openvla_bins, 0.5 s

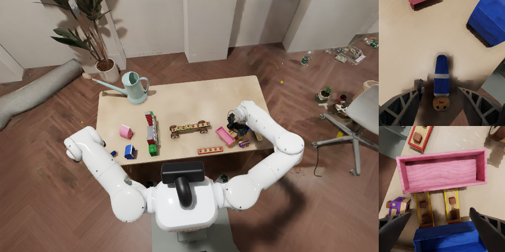R 285 20 1339, -2 42 91, -52 -78 35, 81. L -513 183 1331, 20 28 94, 73 60 -33, 47. Camera 1304, -2 -46 -89

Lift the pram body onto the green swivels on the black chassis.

128 132 136 120 125 107 255 128 128 128 128 128 128 142
